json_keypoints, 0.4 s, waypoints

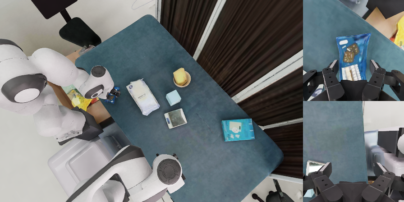R 323 -251 315, -1 2 -100, -100 3 1, 85. L 295 273 42, -2 -2 -100, -64 77 0, 62. Camera 311 -193 1189, 15 24 -96, 84 -54 0
{"right": {"points": [324.3, -253.0, 434.5, 375.9, -252.1, 314.2, 270.9, -249.5, 315.0]}, "left": {"points": [297.7, 275.1, 162.4, 268.8, 304.3, 42.5, 321.5, 241.4, 42.5]}}

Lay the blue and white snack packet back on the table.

{"left": {"points": [315.2, 273.2, 143.5, 289.7, 305.4, 23.6, 341.3, 241.7, 23.5]}}
